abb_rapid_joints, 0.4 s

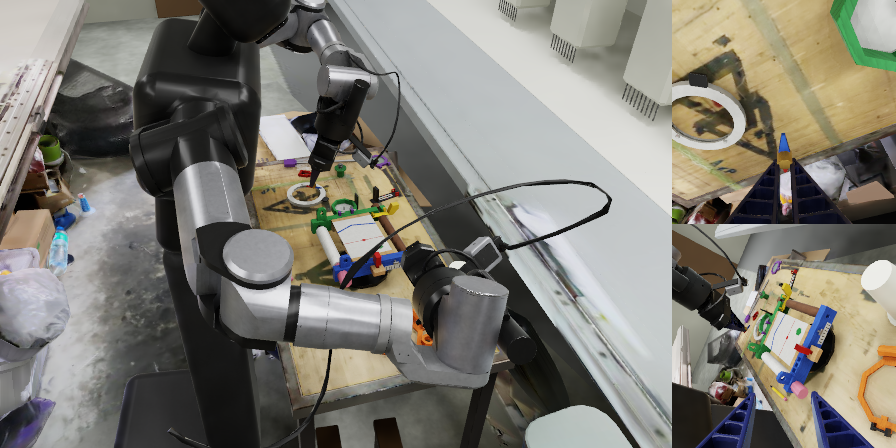R joints -25 -82 21 -73 -150 90 -132, 331 -287 262, 9 92 -38, 51 -37 -78, 39. L joints -70 66 -71 -127 91 89 32, 195 194 114, -25 7 -97, -33 -94 2, 9. Camera 113 -981 905, 9 78 -62, 99 -12 0
T_ROB_R: MoveAbsJ [-25.2,-81.7,21.1,-72.9,-150.5,90.0,-131.8], vmax, fine, tool0;
T_ROB_R: g_MoveTo 39.3;
T_ROB_L: MoveAbsJ [-69.8,66.4,-70.6,-126.7,91.1,88.6,32.2], vmax, fine, tool0;
T_ROB_L: g_MoveTo 9.4;

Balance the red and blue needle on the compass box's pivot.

T_ROB_R: g_MoveTo 40.1;
T_ROB_L: MoveAbsJ [-79.1,50.5,-69.1,-109.0,95.3,94.2,31.1], vmax, fine, tool0;
T_ROB_L: g_MoveTo 0.0;
